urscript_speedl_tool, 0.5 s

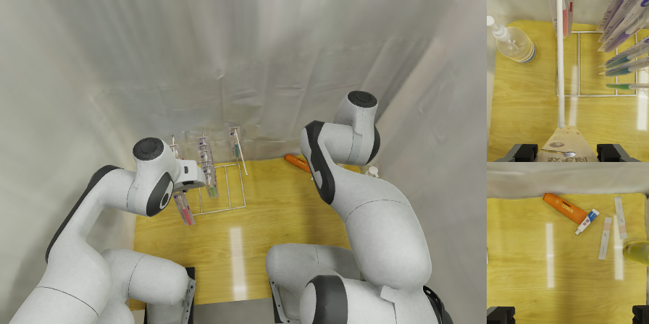R 283 780 435, 1 100 -2, 100 0 8, 78. L -219 807 333, 0 100 5, 99 0 16, 41. Camera 1126, 0 88 48, 100 1 0

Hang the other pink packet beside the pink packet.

speedl(in_tool([0.000, 0.000, 0.000, 0.00, 0.00, 0.00]), a=5) # right
rq_move(0) # right
speedl(in_tool([0.000, 0.000, 0.001, 0.00, 0.00, 0.00]), a=5) # left
rq_move(136) # left
